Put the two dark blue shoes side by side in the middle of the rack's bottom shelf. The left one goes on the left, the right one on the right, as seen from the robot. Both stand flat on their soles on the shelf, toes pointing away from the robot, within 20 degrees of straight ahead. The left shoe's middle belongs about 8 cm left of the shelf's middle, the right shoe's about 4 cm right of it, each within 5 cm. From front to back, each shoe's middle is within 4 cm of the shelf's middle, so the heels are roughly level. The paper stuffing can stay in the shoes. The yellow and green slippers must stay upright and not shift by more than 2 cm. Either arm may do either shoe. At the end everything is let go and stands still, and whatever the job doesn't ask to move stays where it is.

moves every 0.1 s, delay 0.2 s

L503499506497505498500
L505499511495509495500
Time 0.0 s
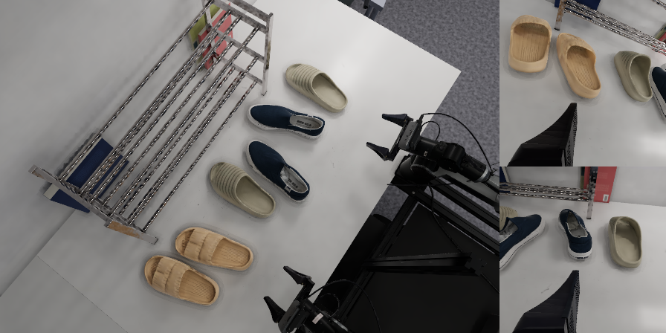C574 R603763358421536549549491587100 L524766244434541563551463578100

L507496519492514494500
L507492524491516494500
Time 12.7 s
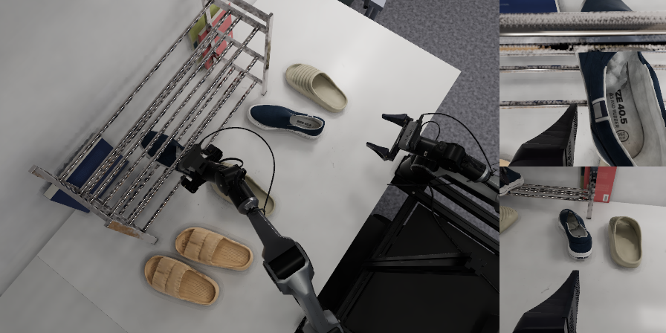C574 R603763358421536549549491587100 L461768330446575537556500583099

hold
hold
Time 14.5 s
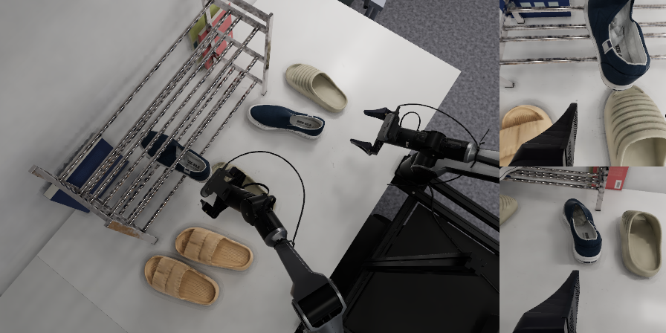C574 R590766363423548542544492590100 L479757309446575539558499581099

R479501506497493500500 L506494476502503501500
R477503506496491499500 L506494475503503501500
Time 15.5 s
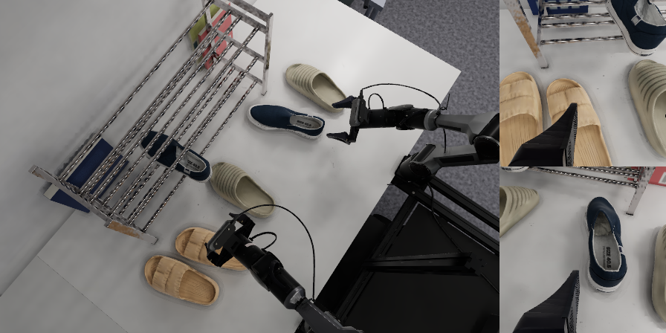C574 R570770369419557517520499598100 L484754277445569547563497578099

L506494464503500505500
L506494468503499504500
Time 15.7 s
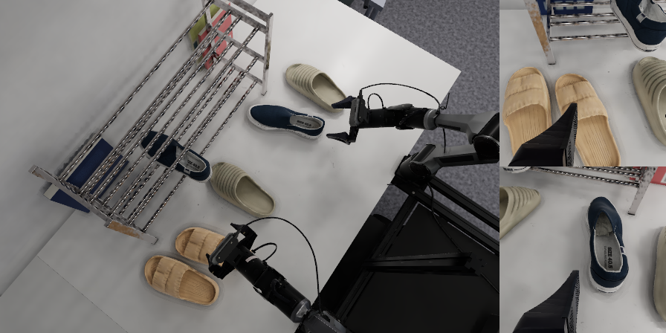C574 R570770368419557516519499598100 L485753270444568548563497578099

L505495478502500503500
L505496482502499503500
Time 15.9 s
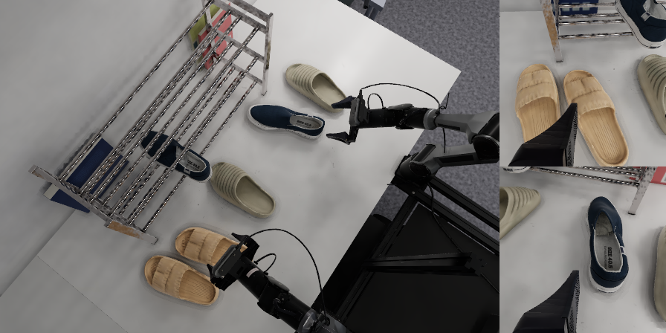C574 R570770368419557516520500598100 L486752264442565548562498578099

L506498484502499502500
L506500485501499502500
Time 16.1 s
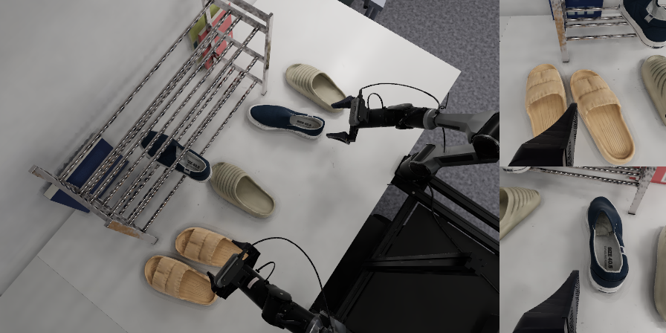C574 R570770369419557516520500598100 L487751260439563548562499579099

L505499488
L505499491501500501500
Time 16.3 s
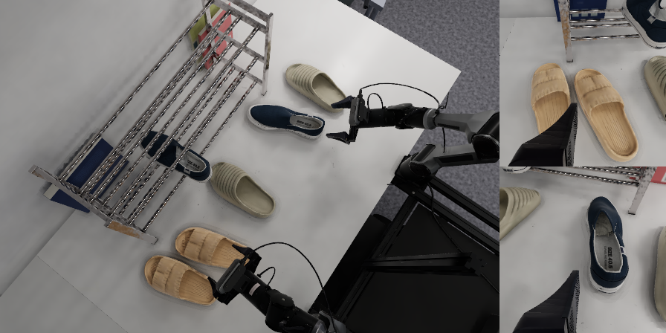C574 R570770369419557516520500598100 L487751256437562548560499580099

L505499493
L506500494
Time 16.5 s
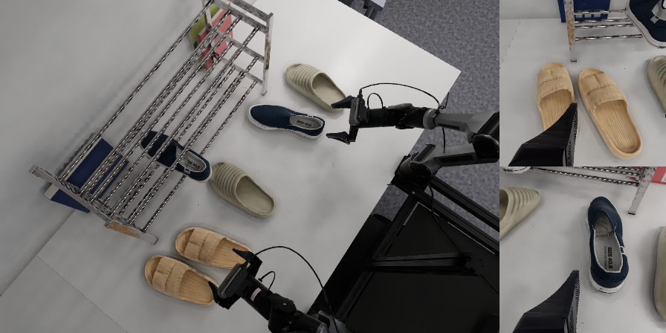C574 R570770369419557516520500598100 L487750254436561547560500580099

L505500495502501500500
L505500495
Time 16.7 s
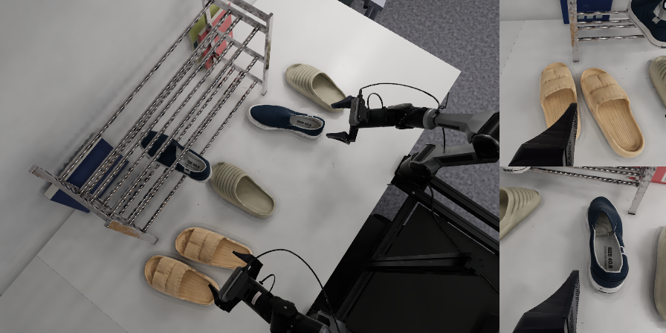C574 R570770369419557516520500598100 L487750252435560547559501581099

L505500497
L505500500
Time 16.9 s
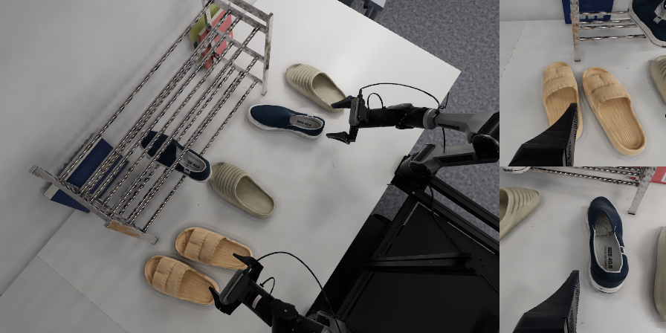C574 R570770369419557516520500598100 L488750251434559547559501581099

L504500503
L504501503
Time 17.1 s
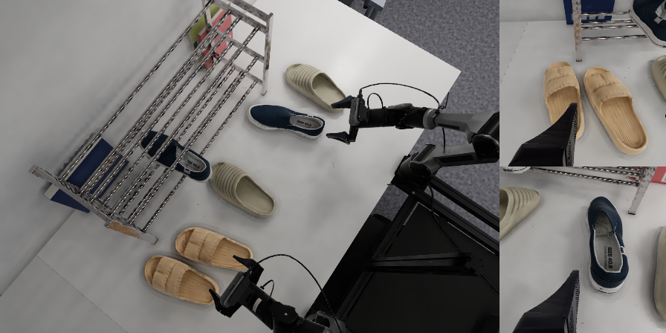C574 R570770369419557516520500598100 L488750250434559547559501581099

L504501503
L503501503
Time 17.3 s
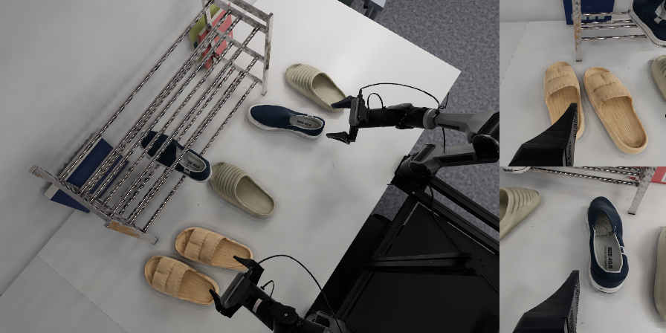C574 R570770369419557516520500598100 L488750250434559547559501581099

L502500502
hold
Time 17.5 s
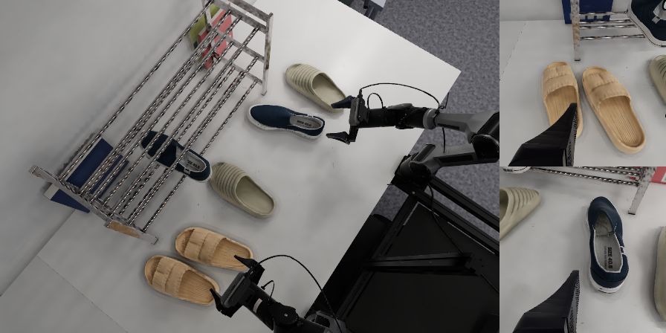C574 R570770369419557516520500598100 L489750250435559548559500580099

hold
hold
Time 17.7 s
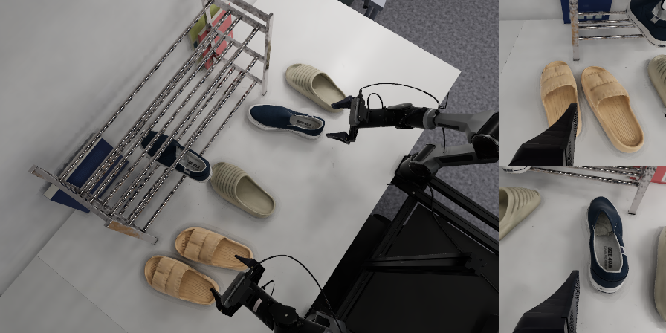C574 R570770369419557516520500598100 L489750250435559548560500580099

hold
R490509503
R479518506
R473523507
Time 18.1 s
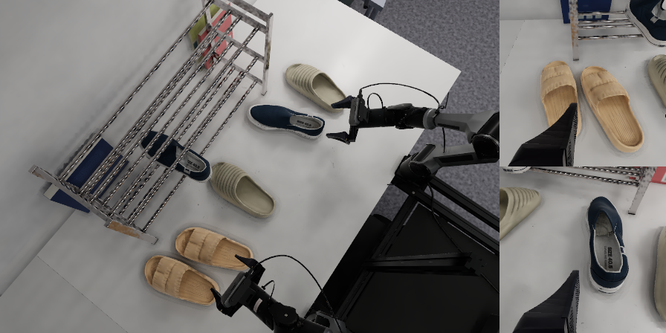C574 R570771369419557516520501598100 L489750250435559548560500580099

R474522506
R478519505
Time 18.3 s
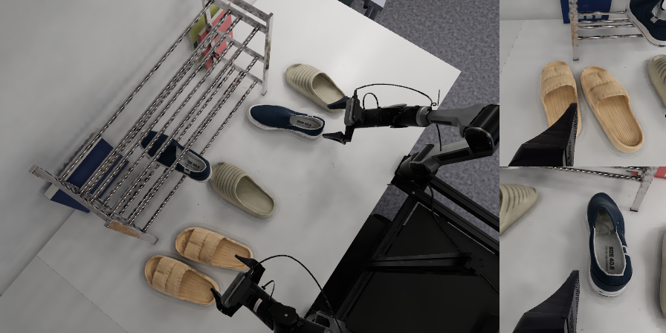C574 R566775370420558515520502598100 L489750250435559548560500580099

R483514503
R486511502
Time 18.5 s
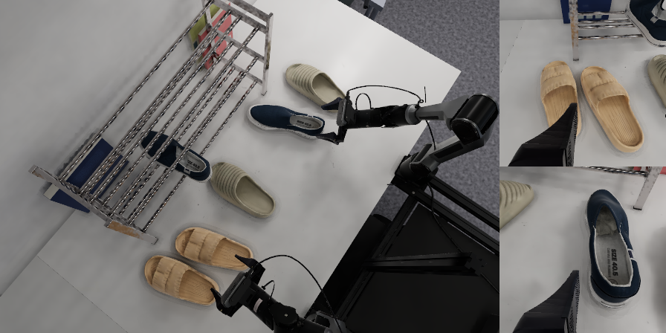C574 R562779371420558516521502598100 L489750250435559548560500580099

R488509501
R490508500
